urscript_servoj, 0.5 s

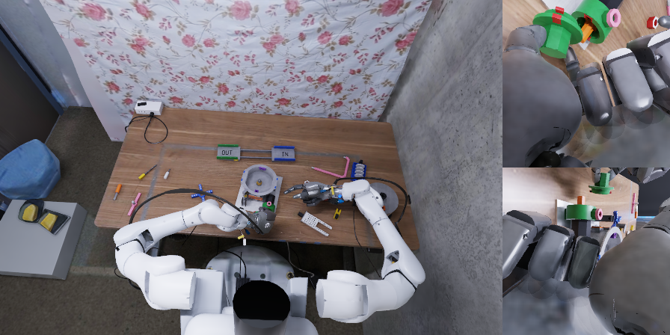R joints -41 -62 -27 -95 42 -19 57, 431 -149 145, -58 81 -14, -53 -24 81, 94, tips -72 -112 227, -73 -228 226, -21 -142 134, -1 -145 130, 17 -145 120. L joints 23 49 61 -133 83 -42 -31, 361 -9 67, 72 17 -67, 10 -98 -15, 25, tips -75 151 215, -77 188 216, -35 150 115, -15 151 116, 7 157 113. Camera -93 26 1264, 51 0 -86, 5 -100 2
servoj([-0.7184, -1.0875, -0.4708, -1.6614, 0.7366, -0.3346, 0.9872]) # right
rq_move(0) # right
set_thumb([-0.072, -0.112, 0.227]) # right
set_index([-0.073, -0.228, 0.226]) # right
set_middle([-0.021, -0.142, 0.134]) # right
set_ring([-0.001, -0.145, 0.130]) # right
set_little([0.017, -0.145, 0.120]) # right
servoj([0.4053, 0.8575, 1.0668, -2.3274, 1.4432, -0.7283, -0.5492]) # left
rq_move(189) # left
set_thumb([-0.075, 0.151, 0.215]) # left
set_index([-0.077, 0.188, 0.216]) # left
set_middle([-0.035, 0.150, 0.115]) # left
set_ring([-0.015, 0.151, 0.116]) # left
set_little([0.007, 0.157, 0.113]) # left

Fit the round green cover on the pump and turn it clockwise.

servoj([0.5184, 0.9890, 1.1621, -2.3441, 2.0316, -0.5527, 0.0143]) # left
rq_move(255) # left
